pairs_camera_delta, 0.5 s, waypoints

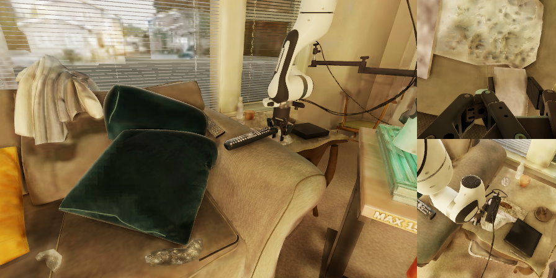R 350 -7 1028, 3 89 45, 63 33 -70, 43. Camera 462, 0 -91 -42

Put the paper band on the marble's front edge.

position x=+142 y=-9 z=-8 rotation rx=+0.0 ry=+16.4 rz=+7.4 grip=-11
